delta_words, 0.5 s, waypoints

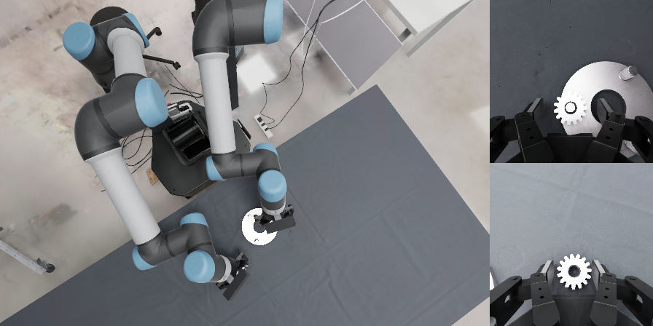R -18 897 -242, 37 89 -28, -61 0 -79, 47. L 108 885 -69, 12 90 -42, -96 0 -28, 65. Camera 926, 0 99 17, 100 0 0

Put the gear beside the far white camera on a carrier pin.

R right 0 close 29 L left 13 up 51 away 74 tipnear 1 close 1
